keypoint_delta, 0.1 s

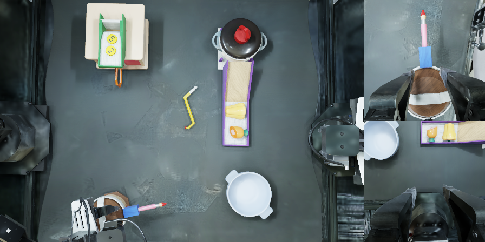R 297 601 -4, -34 94 0, 0 1 100, 36. L -149 710 -188, 48 87 11, 20 1 -98, 37. Camera 854, 1 100 6, 100 -1 0

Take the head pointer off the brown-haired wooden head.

R500500500500500504500500495 L505509501503500489498500512
